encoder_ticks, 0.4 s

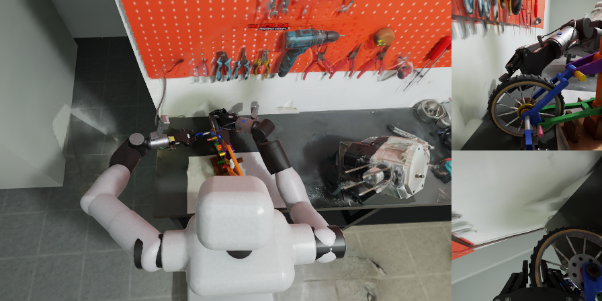R joints 32 7 -21 -80 129 22 -47, 587 55 159, 53 77 -36, -40 -14 -90, 19. L joints -59 46 88 -57 -71 -22 -58, 531 128 92, 26 -94 -23, -96 -27 2, 9. Camera -117 42 1152, 47 -3 -88, -5 -100 1
2408,2131,1813,1139,3519,2302,1511,19,1373,2566,3055,1402,1236,1803,1393,9

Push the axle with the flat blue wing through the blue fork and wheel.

2408,2131,1813,1139,3519,2302,1511,0,1370,2555,3056,1398,1239,1809,1405,0
